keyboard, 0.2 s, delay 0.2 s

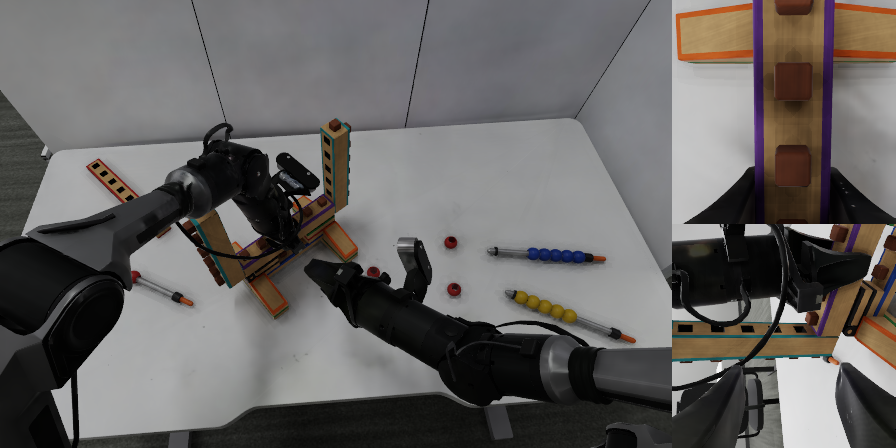R -22 514 247, -74 31 60, 34 94 -7, 46. L -98 618 377, 14 98 14, 65 1 -76, 31. Camera 704, -1 84 54, 100 1 0

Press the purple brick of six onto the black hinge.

L> d5 r24 w10 i4 l2 x31
